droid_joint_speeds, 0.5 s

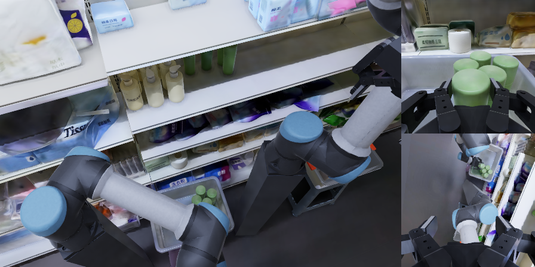R joints -132 -112 66 -40 -95 14, -196 -268 602, 10 -2 -99, 96 27 9, 85. L joints -241 15 74 -118 -40 -157, 29 -71 -489, 95 -7 -31, -8 -100 0, 51. Camera -327 66 939, 49 -17 -85, -34 -94 0

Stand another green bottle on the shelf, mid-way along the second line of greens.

[0.00, 0.00, 0.00, 0.00, 0.00, 0.00, 0.00, -0.04, -0.13, 0.25, -0.17, 0.08, 0.07, 0.86]
